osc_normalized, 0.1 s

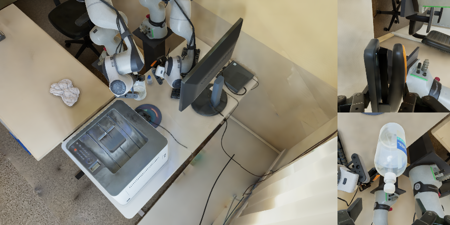R 307 -326 287, -44 54 -72, -77 -64 0, 88. L 233 -23 63, -79 41 -46, -52 -5 85, 51. Camera 1007 -816 1449, -30 35 -89, 75 67 0

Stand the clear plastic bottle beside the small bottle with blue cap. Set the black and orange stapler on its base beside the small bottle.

[0.000, 0.000, 0.000, 0.000, 0.000, 0.000, -1.00, 0.001, 0.001, -0.013, 0.000, -0.007, 0.001, 0.74]
